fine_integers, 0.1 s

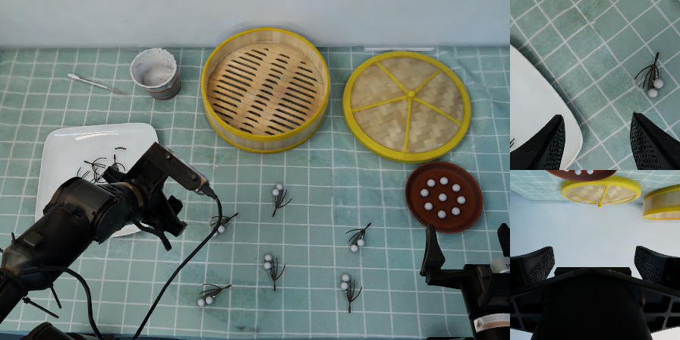R 180 -295 167, 96 -1 -27, 0 100 -3, 99. L 241 171 155, 39 -16 -91, -60 -79 -13, 44. Camera -1 0 855, 38 3 -92, 1 -100 -3
17990,-29479,16668,-182,18413,-258,9940,24117,17073,15493,28783,-10129,6760,4406

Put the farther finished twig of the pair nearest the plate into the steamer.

17990,-29480,16668,-182,18413,-258,9940,25702,11577,11559,28403,-12565,3428,3673
